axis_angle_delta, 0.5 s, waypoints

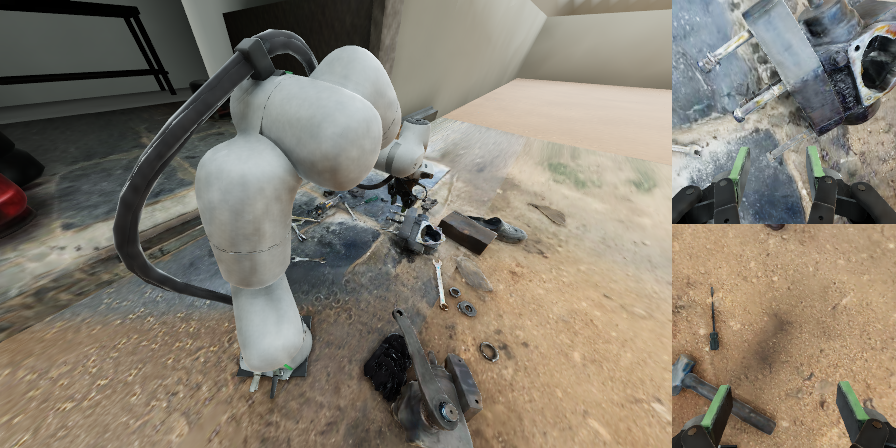R 302 -493 403, 46 0 -89, 1 -100 0, 91. L 416 715 221, 9 12 -99, 53 -85 -5, 54. Camera 151 81 714, 0 73 -69, 100 0 0

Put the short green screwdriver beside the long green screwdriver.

right position: 0.0 0.0 0.0; rotation: -0.16 0.78 0.61 0.1
left position: -3.6 20.5 -3.5; rotation: -0.52 -0.27 0.81 4.9; gripper: 5.4
